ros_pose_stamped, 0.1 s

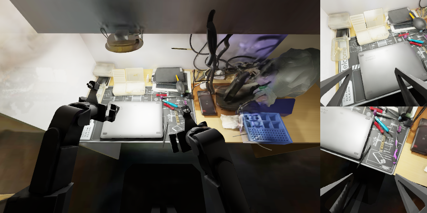R 360 -71 130, 40 15 -90, 33 -94 -1, 99. L 478 254 145, 65 -17 -74, -26 -97 0, 99. Base. Camera 219 26 594, 50 0 -87, 0 -100 1
right_pose: {position: {x: 0.3601, y: -0.0707, z: 0.1297}, orientation: {x: -0.962, y: -0.164, z: -0.216, w: 0.042}}
right_gripper: {position: 0.0991}
left_pose: {position: {x: 0.4780, y: 0.2542, z: 0.1453}, orientation: {x: 0.926, y: -0.122, z: 0.355, w: 0.047}}
left_gripper: {position: 0.0995}
base: {forward: 0.0000, left: 0.0000, turn_left: 0.000}

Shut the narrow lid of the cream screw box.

right_pose: {position: {x: 0.3598, y: -0.0707, z: 0.1295}, orientation: {x: -0.962, y: -0.163, z: -0.215, w: 0.042}}
right_gripper: {position: 0.0988}
left_pose: {position: {x: 0.4780, y: 0.2540, z: 0.1451}, orientation: {x: 0.926, y: -0.122, z: 0.355, w: 0.047}}
left_gripper: {position: 0.0986}
base: {forward: 0.0101, left: -0.0011, turn_left: 0.002}
